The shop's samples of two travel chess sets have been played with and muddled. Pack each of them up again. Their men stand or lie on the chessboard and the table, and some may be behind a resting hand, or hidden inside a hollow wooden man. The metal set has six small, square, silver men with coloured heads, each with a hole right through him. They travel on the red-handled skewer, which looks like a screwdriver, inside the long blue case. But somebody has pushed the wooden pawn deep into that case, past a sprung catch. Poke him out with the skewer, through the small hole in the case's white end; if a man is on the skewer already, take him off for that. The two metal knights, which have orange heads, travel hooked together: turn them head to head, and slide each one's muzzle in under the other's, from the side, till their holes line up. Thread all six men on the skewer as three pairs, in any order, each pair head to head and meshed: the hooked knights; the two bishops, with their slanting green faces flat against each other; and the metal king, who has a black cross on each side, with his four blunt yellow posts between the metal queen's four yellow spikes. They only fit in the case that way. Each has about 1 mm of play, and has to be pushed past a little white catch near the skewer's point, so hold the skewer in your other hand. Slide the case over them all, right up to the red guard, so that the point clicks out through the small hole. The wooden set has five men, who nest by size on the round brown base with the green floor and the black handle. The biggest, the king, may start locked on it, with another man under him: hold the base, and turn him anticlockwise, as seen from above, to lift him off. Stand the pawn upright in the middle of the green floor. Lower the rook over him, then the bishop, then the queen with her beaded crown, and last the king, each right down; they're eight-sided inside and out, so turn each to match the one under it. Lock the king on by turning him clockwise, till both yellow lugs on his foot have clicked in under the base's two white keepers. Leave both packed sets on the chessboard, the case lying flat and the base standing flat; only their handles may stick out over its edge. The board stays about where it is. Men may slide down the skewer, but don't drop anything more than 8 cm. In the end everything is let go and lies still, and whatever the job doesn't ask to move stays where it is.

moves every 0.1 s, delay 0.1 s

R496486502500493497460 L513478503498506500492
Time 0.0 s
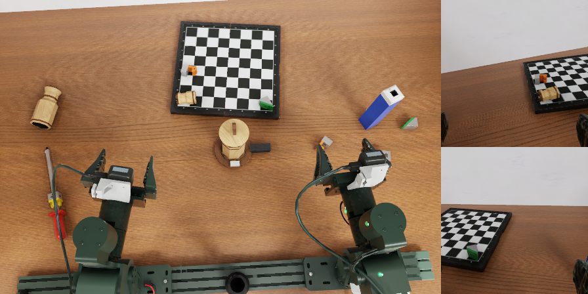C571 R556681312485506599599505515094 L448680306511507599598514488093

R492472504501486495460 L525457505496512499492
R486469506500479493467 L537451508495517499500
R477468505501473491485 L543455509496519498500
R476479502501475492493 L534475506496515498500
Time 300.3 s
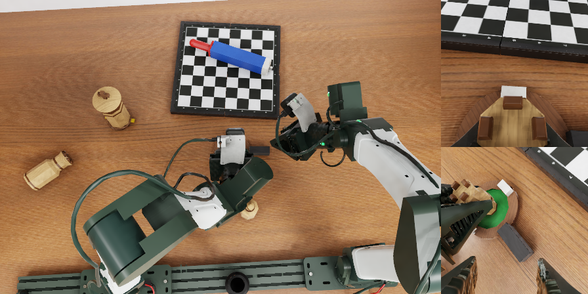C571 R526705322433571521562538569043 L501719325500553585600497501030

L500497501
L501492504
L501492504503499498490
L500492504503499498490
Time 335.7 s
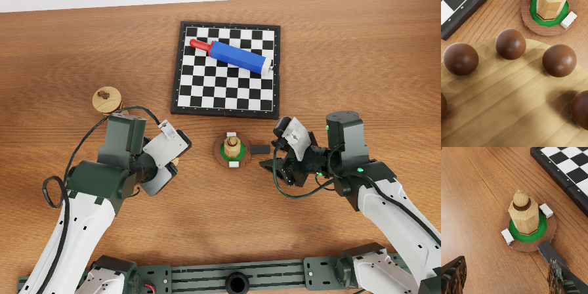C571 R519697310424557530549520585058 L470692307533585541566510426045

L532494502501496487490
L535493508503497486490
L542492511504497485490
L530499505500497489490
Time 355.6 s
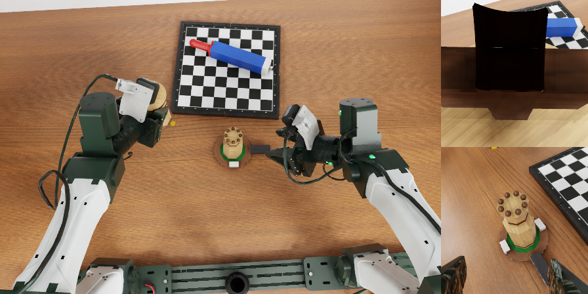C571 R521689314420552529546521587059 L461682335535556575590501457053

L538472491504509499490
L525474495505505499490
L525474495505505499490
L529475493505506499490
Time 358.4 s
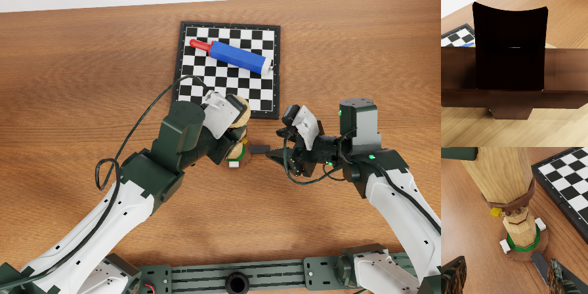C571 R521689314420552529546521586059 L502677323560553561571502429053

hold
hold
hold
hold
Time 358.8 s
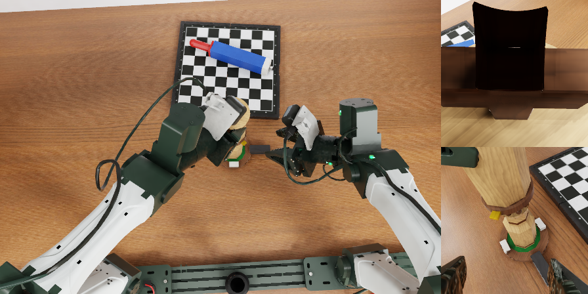C571 R521689314420552529546521586059 L502678323559553560571502429053

L501501501
L501504502499500501490
L501508502
L502508502
L501506502
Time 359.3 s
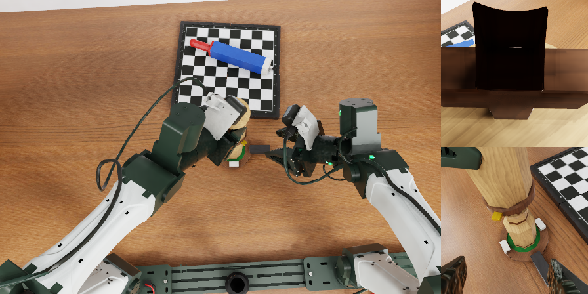C571 R521689314420552529546521586059 L502679323559553560571502429053

L501504501
L501503500
L500503500
L500504500
L500503500
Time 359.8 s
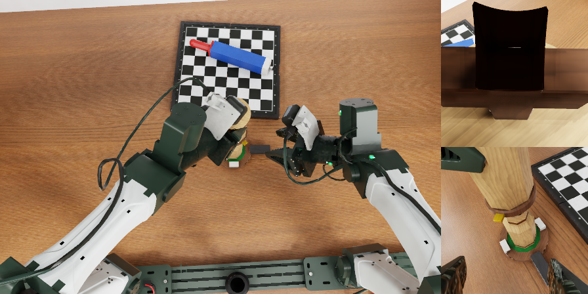C571 R521689314420552529546521586059 L503679323559554560571501429053

L500502500
hold
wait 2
L501504501499500501490
L501507501
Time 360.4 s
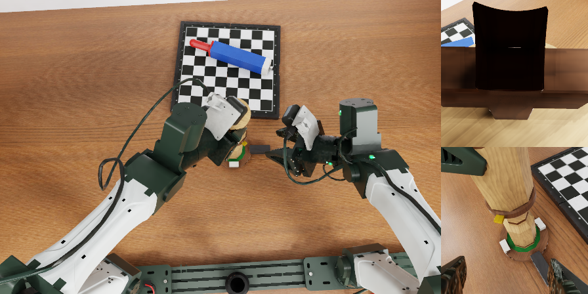C571 R521689314420552529546521586059 L503680323559554560571501429053

L501506501498500501490
L500505501
L500505501498500501490
L500506501
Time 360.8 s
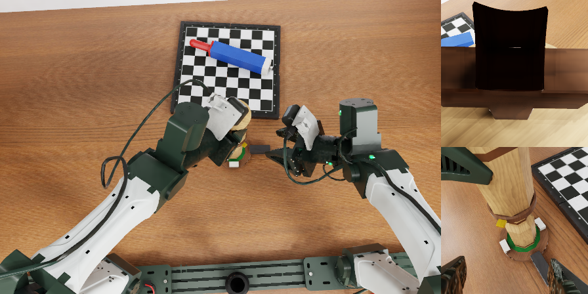C571 R521689314420552529546521586059 L503683324558556559570501429053

L500506501498500501490
L500504501
hold
hold
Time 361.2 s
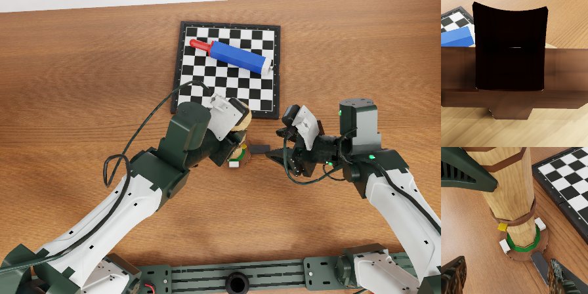C571 R521689314420552529546521586059 L503685324558558558570500429053

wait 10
L500502501
L500505501
L500505500
L499505500
L499505499
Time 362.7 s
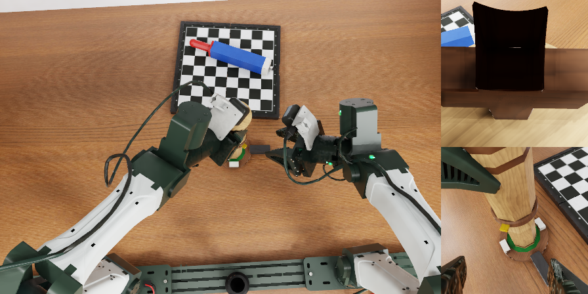C571 R521689314420552529546521586059 L503685324558558558570500429053

L499505499
L499505498
L499505498
L499509499
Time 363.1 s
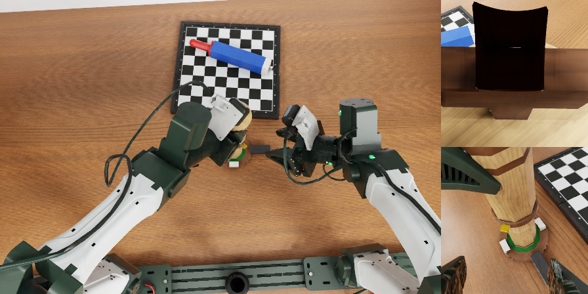C571 R521689314420552529546521586059 L503686324558558558570500429053

L499512500
L499511499
L499512498
L500510499500499500490
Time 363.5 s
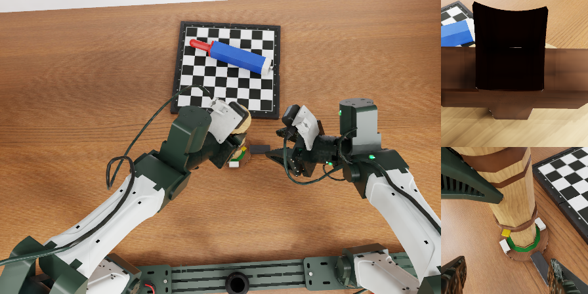C571 R521689314420552529546521586059 L503689324558558558570500429053

L500510500
L499508499
L499507499
L500507499
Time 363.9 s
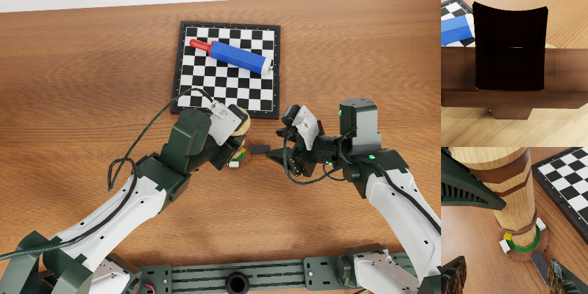C571 R521689314420552529546521586059 L503691324558558558571500429053

L500509499
L500510499
L500507499
L500505499
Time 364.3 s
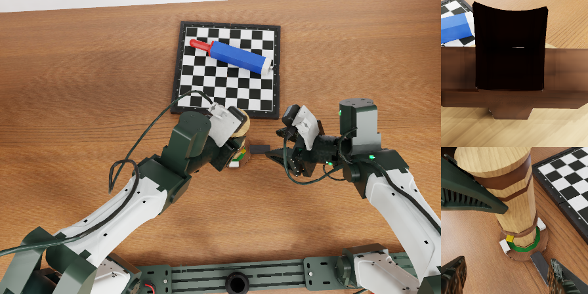C571 R521689314420552529546521586059 L503694324558558558571500430053

hold
hold
hold
R504510504502493498481 L499505500500500499490
R508520508505486497481 L499508500
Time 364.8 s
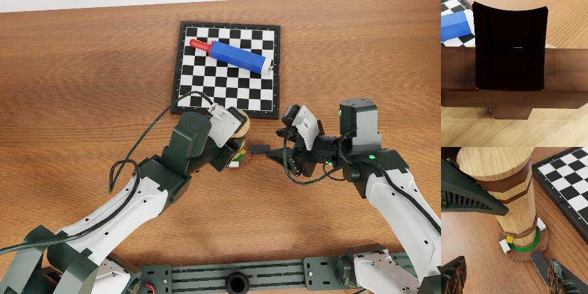C571 R521690314420553529545521587050 L503694324558557559571500430053

R510525513508480496490 L498508500
R509518517514476497500 L499504500
R508513519518474498500
R508515519519473498500
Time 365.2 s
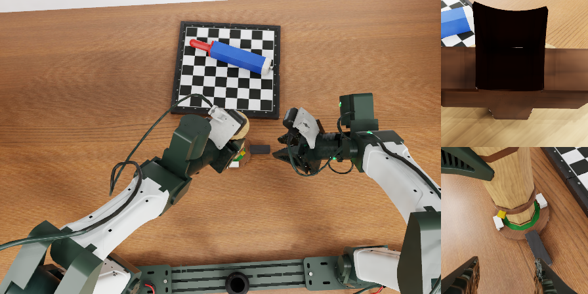C571 R526702316420558513531521593040 L503696324558557558571500430053

R507519520520472499500
R506522521520473499500
R497523517518479500500 L500505501
R490521512515485501500 L500510501
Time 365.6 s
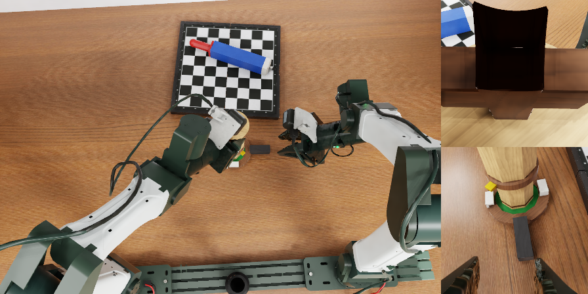C571 R528711320420560500508510599040 L503696324558557559571500430053

R487519508510491501500 L499514499
R486516504504494501500 L498514499
R491512499500496501500 L499513499
R495508497498498501500 L499513500
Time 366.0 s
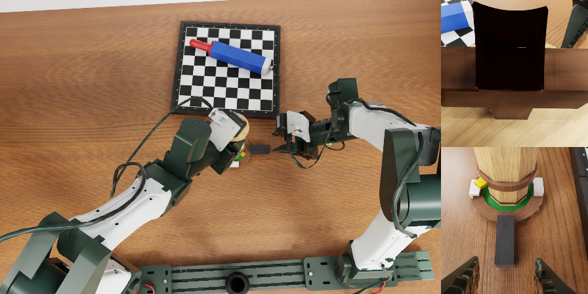C571 R525716323420559500501500600040 L503700324558556559571500430053

R497505498 L499513499
R497504497 L499511500
R497504497 L499509500
R497504497 L499508500500500499490
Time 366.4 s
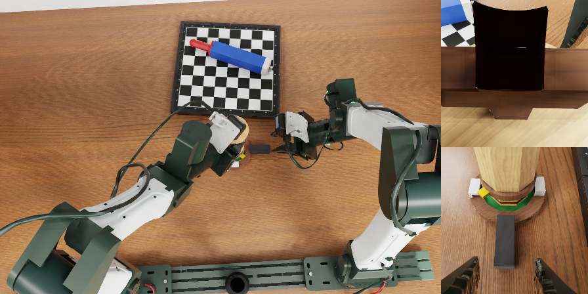C571 R525716323420559500501500600040 L503704324558557559571500430053

R497503497 L499509500
R498501498 L499509500501500499490
R498500499 L499506500
L498504499
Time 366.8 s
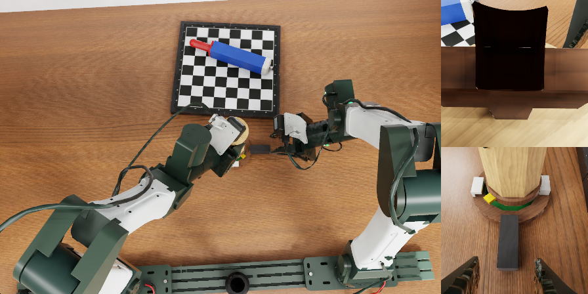C571 R525717322420559499500501600040 L503706324559554560571501430053

L498504499
L498504499
L498504499
L498504499
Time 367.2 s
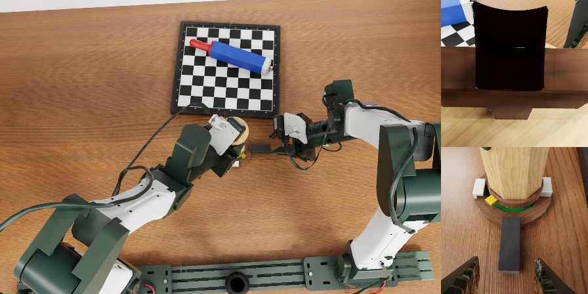C571 R524717322419559499500502600040 L503706324559554560571501430053

L498504499
L498504499
L499503499
hold
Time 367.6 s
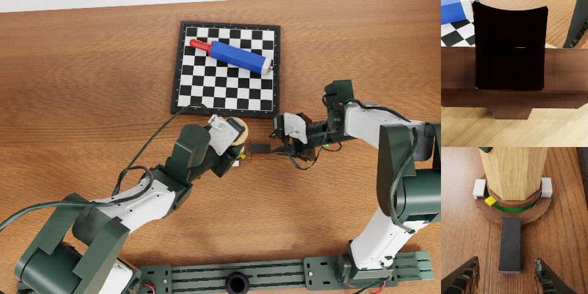C571 R524717322419559499500501600040 L502707324558555559571500430053

L501497500
L501497500
L501497501
L501497501
L501497500
L501497500
L501497500
L501497501
L501497501
L501497501
L501497501
L501497501
L501497501
L501497501
L501497501
L503498501
L504498501
L503499501
L502499502
L503498501
L503498501
L503498501
L503498501
L503498501
L503499501
L503498501
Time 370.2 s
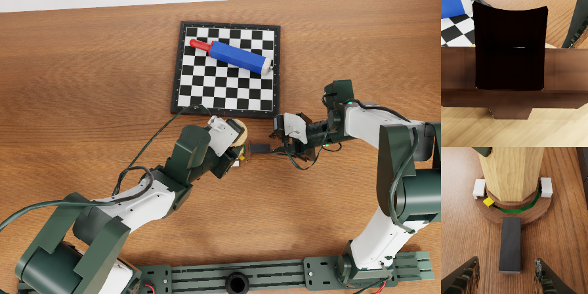C571 R524717322419559499500501600040 L502707324558556559571500430053

L502499501
L502499502
L501499501
hold
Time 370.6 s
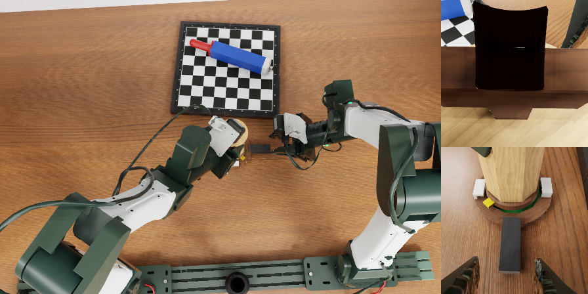C571 R524717322419559499500501600040 L503707324558555559571500430053

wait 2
L500501501500501501490
L500502501501502501490
L500502501
L499504500
L499504500
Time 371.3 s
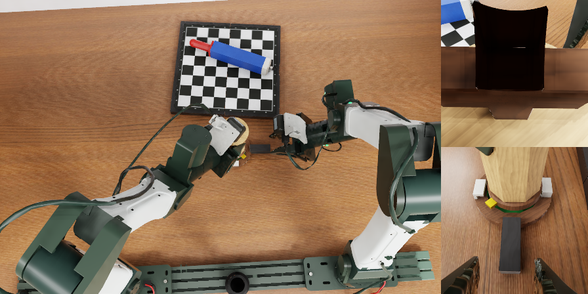C571 R524717322419559499500501600040 L503706324559555560571500430053

L499504499
L499503499
hold
hold
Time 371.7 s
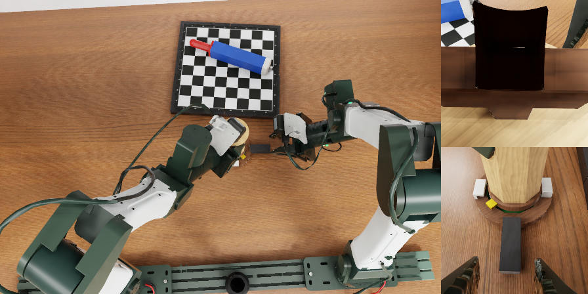C571 R524717322419559499500501600040 L503707324559555560571501429053

hold
hold
hold
hold
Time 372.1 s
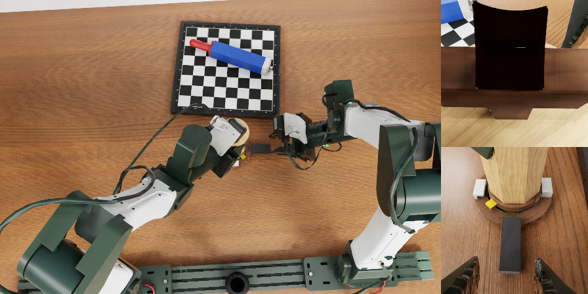C571 R524717322419559499500501600040 L503707324559555559570502429053

hold
R495506500 L499502499
R491512500 L499503499
R489515499 L499504499499500501490
R491513498497502500500 L499504499
R495508499497502499500 L499503499
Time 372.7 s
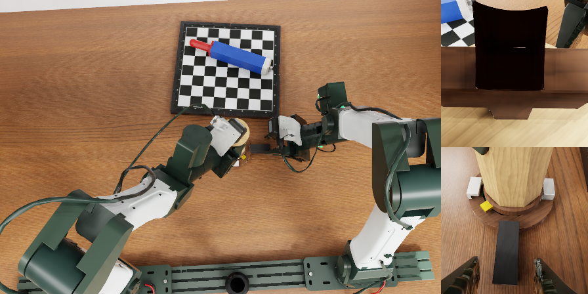C571 R521721323419558500498497600040 L504707324559555559570502428053

R497506498497502499500 L499503499
R497507499497502499500 L499503499
R496508500497502499500 L498504499
R496509499497502499500 L498504499498499501490
